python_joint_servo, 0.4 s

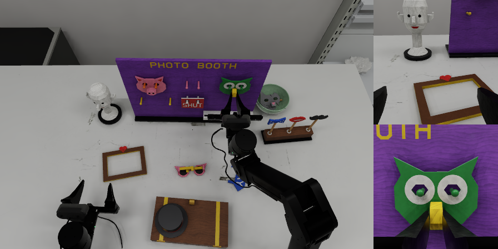R joints 27 111 60 63 25 -7, 509 -143 209, 97 -3 22, -3 -100 1, 14. L joints -1 1 0 -3 1 0, 241 299 99, 99 -4 -11, -4 -100 2, 88. Camera 5 0 908, 49 1 -87, 1 -100 -1
right.servo_j([0.472, 1.940, 1.048, 1.103, 0.432, -0.117])
right.gripper.move(0.014)
left.servo_j([-0.010, 0.021, -0.001, -0.052, 0.020, -0.002])
left.gripper.move(0.088)

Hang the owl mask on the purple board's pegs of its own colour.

right.servo_j([0.464, 1.960, 1.060, 1.102, 0.427, -0.111])
right.gripper.move(0.000)
